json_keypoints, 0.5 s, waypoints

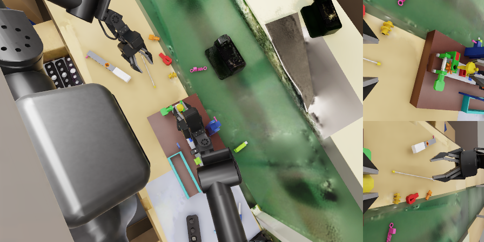R 281 103 172, 3 86 -50, 100 -3 0, 27. L 241 332 153, 15 -60 -79, -97 -26 0, 47. Camera 192 -67 973, 8 16 -98, 88 -48 0
{"right": {"points": [278.2, -0.6, 232.8, 257.8, 103.5, 172.1, 304.7, 102.3, 172.3]}, "left": {"points": [222.3, 403.3, 247.0, 208.3, 322.9, 152.8, 273.5, 340.2, 152.5]}}

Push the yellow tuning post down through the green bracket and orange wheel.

{"right": {"points": [278.3, 0.3, 224.8, 263.9, 104.3, 164.2, 298.8, 103.4, 164.3]}, "left": {"points": [220.3, 404.5, 245.8, 206.6, 324.3, 151.5, 271.3, 341.7, 151.1]}}
